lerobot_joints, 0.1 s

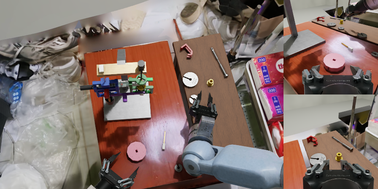R joints -31 46 -56 93 73 28 67, 478 -267 67, 80 -30 -53, -37 -93 -4, 28. L joints 61 -44 38 -95 -27 -10 -14, 286 27 32, 60 -62 -50, -72 -70 1, 79. Camera 108 6 1352, 30 -4 -95, -13 -99 0
{"right_j1.pos": -31.2, "right_j2.pos": 46.2, "right_j3.pos": -56.3, "right_j4.pos": 92.7, "right_j5.pos": 73.5, "right_j6.pos": 28.3, "right_j7.pos": 67.1, "right_grip.pos": 27, "left_j1.pos": 60.6, "left_j2.pos": -43.9, "left_j3.pos": 38.3, "left_j4.pos": -94.9, "left_j5.pos": -26.6, "left_j6.pos": -10.3, "left_j7.pos": -14.1, "left_grip.pos": 77}

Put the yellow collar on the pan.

{"right_j1.pos": -31.9, "right_j2.pos": 47.8, "right_j3.pos": -56.6, "right_j4.pos": 87.5, "right_j5.pos": 72.3, "right_j6.pos": 29.8, "right_j7.pos": 65.8, "right_grip.pos": 28, "left_j1.pos": 60.6, "left_j2.pos": -43.9, "left_j3.pos": 38.3, "left_j4.pos": -94.9, "left_j5.pos": -26.6, "left_j6.pos": -10.3, "left_j7.pos": -14.1, "left_grip.pos": 77}
